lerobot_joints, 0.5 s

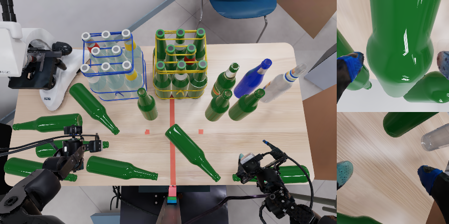R joints -23 72 -44 96 27 -31 8, 209 -280 109, 78 7 -63, 50 -68 54, 88. L joints -30 -55 72 65 0 -35 38, 232 382 32, 11 41 -91, -99 -6 -15, 91. Camera 155 -4 873, 25 2 -97, -1 -100 -2
{"right_j1.pos": -23.0, "right_j2.pos": 72.4, "right_j3.pos": -44.4, "right_j4.pos": 95.6, "right_j5.pos": 27.2, "right_j6.pos": -30.7, "right_j7.pos": 7.5, "right_grip.pos": 95, "left_j1.pos": -30.3, "left_j2.pos": -54.9, "left_j3.pos": 72.4, "left_j4.pos": 65.1, "left_j5.pos": -0.2, "left_j6.pos": -34.8, "left_j7.pos": 37.6, "left_grip.pos": 99}

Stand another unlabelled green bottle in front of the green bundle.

{"right_j1.pos": -26.5, "right_j2.pos": 80.3, "right_j3.pos": -45.7, "right_j4.pos": 108.1, "right_j5.pos": 11.5, "right_j6.pos": -30.7, "right_j7.pos": -19.2, "right_grip.pos": 95, "left_j1.pos": -30.3, "left_j2.pos": -54.9, "left_j3.pos": 72.4, "left_j4.pos": 65.1, "left_j5.pos": -0.2, "left_j6.pos": -34.8, "left_j7.pos": 37.6, "left_grip.pos": 100}
